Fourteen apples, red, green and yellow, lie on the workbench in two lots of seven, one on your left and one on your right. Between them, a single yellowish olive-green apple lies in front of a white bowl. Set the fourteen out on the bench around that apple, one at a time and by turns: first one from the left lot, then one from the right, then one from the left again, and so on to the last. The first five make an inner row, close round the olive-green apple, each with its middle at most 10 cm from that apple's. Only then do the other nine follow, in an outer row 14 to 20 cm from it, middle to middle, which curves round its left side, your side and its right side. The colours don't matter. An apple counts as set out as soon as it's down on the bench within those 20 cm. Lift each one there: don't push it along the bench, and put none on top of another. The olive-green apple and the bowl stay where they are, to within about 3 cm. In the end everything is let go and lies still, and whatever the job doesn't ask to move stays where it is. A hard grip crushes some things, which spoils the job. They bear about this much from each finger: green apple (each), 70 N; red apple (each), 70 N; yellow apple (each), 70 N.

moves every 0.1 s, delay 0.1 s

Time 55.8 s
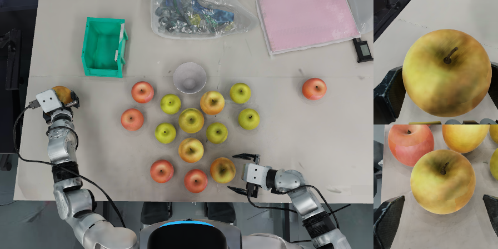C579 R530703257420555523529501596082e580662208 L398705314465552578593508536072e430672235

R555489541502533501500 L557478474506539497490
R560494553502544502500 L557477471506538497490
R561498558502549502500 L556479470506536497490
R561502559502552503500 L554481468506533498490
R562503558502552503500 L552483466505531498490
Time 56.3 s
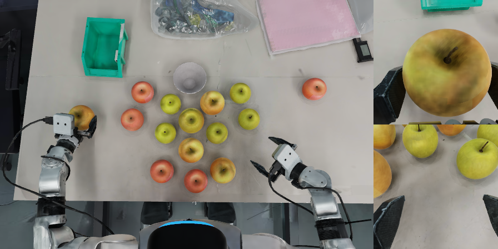C579 R553701277443552564575500566082e580662206 L420702300513552584598504482072e423668216

R563505555501553502500 L552483467505531499490
R564505553501553502500 L550487467504530500490
R563505549500554501500 L549492469504528500490
R561507545499554500500 L548495470503527500490
R551508534497548500500 L542499478503522501490
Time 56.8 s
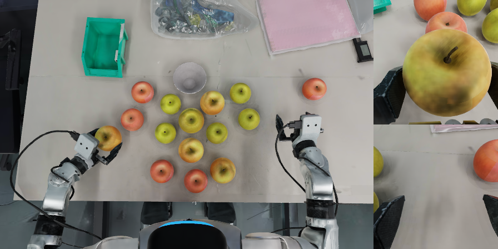C579 R579700304506546589600502492082e575673217 L444700285551550570580502440072e421664207

R544508526496542500500 L537504482501518501490e502506499
R532507514495529499500 L525505490501511500490
R523505508496520499500 L516505493500507500490
R514502502497510497500 L506503496
R505500502499504498500 L502501498
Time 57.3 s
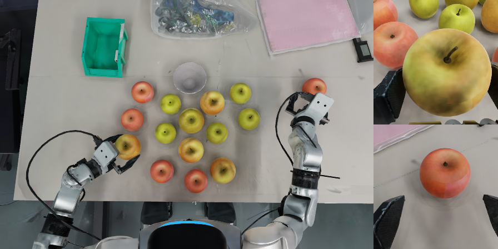C579 R594703314547549573584502445082e568678233 L457701280565550558565504424072e422665207

R503497501
R501495502
R500496502
R500496502 L499498501
R500496503 L499498501
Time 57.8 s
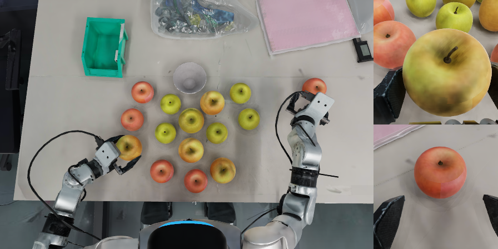C579 R595703313549549572582500443082e568678234 L458702279565550557564504423072e422665207

R500497502
R500498501
hold
hold
hold
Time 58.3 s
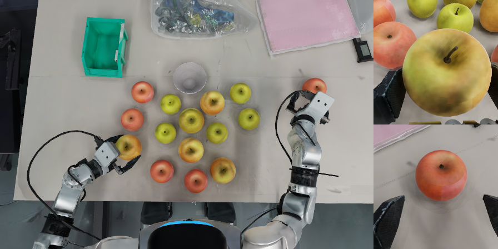C579 R595703314549549572583500444082e568678234 L458701279565550557564504424072e422665207

hold
R502501504 L507504499500502500490
R504502508 L514508498500504500490
R508506514 L519516497499507501490
R512510518 L519523496499507502490
R513513518 L512522497499505502490
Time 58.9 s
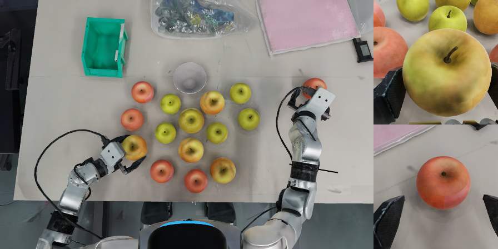C579 R596703318549548573583500444082e567676238 L463704279568548554561504421072e423668208

R511516514 L505519497499503502490
R508515509 L501512498499502502514
R506511507 L501508499500501501511
R503508504 L500505499500501501508
R500506502 L500505498
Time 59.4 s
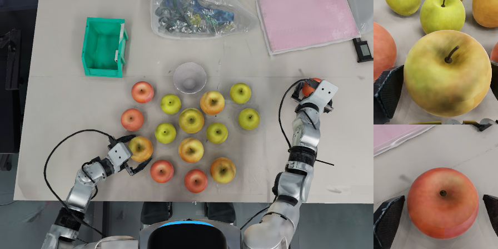C579 R601707323550548572582500443082e564672247 L465708279570549553559504419081e425671209

R498503501499499500471 L498502497
R496501501500499500471 L496501496
R497500501500499500483 L493499494
R497499502500499500487 L492495494
R497496501500499500487 L491494493
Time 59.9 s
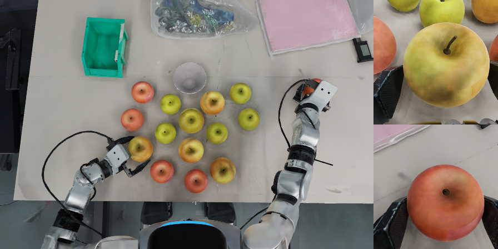C579 R601708323550549572582500443068e563671247 L463709278569550552558504419081e424670208

R497492500500499500487 L491493493
R492483496501489500490 L491493493
R488475492503481500490 L491492494
R471472482505465500490 L490492494
R455474475506453502490 L489491493
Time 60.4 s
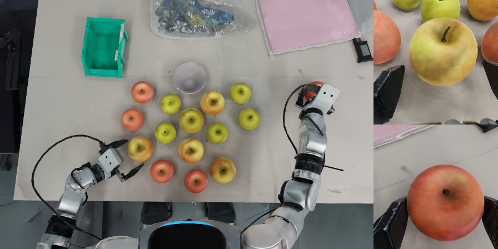C579 R599705319539550577590497457068e569672240 L459706275569550552558504419081e423666205

R443478463505447503490 L483491493
R437478458505446504490 L478489493500499500500
R436479454505449504490 L472490497500496501500
R438480452505451503490 L468490500500494501500
R440485450504453502490 L470492502500494501500
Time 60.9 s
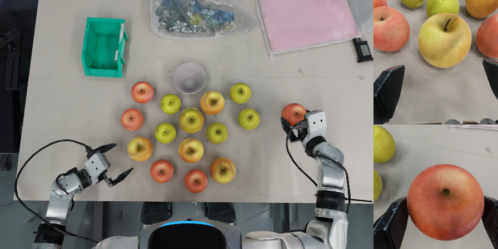C579 R574701299472550582595502531068e579668219 L451701272569550553560504420081e422662202

R443488449504454500490 L473494502500494500500
R448495458504461500490 L480496501500496500500
R452502465502466500490 L485498500500497500500
R466505479502478500490 L491500499
R478506487501486499490 L494502499
